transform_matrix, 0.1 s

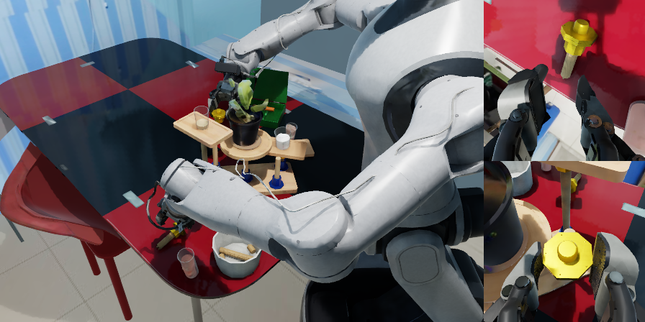R 446 -219 212, 24 90 -36, 97 -25 0, 45. L 530 109 92, 31 -37 -87, -85 31 -43, 25. Camera 308 780 851, 5 -77 -63, -100 -7 0
right matrix: 0.088 0.968 0.236 0.446 0.348 -0.252 0.903 -0.219 0.933 0.002 -0.359 0.212; gripper: 0.045
left matrix: -0.434 -0.845 0.311 0.530 -0.874 0.311 -0.374 0.109 0.220 -0.434 -0.874 0.092; gripper: 0.025

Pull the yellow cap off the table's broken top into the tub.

right matrix: 0.085 0.967 0.239 0.448 0.343 -0.254 0.904 -0.218 0.935 0.006 -0.353 0.215; gripper: 0.000
left matrix: -0.583 -0.794 0.171 0.555 -0.792 0.509 -0.335 0.116 0.180 -0.331 -0.926 0.075; gripper: 0.024
